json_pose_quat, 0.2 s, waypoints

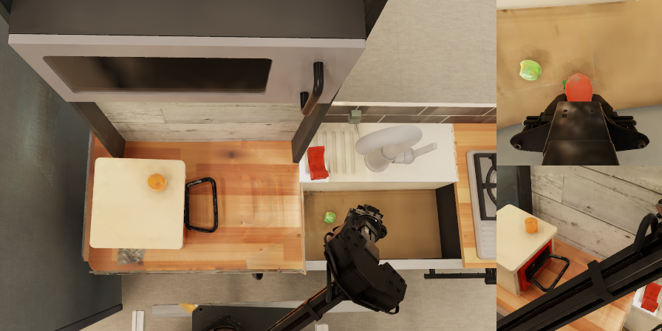R 200 -270 68, -12 -16 -98, -5 -98 17, 29. Camera 151 0 997, 21 -5 -98, 0 -100 5
{"arm": {"position": [0.200, -0.270, 0.068], "rotation": [0.084, 0.994, -0.029, -0.057], "gripper": 0.029}}

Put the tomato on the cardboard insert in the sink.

{"arm": {"position": [0.201, -0.272, 0.069], "rotation": [0.088, 0.994, -0.029, -0.055], "gripper": 0.049}}
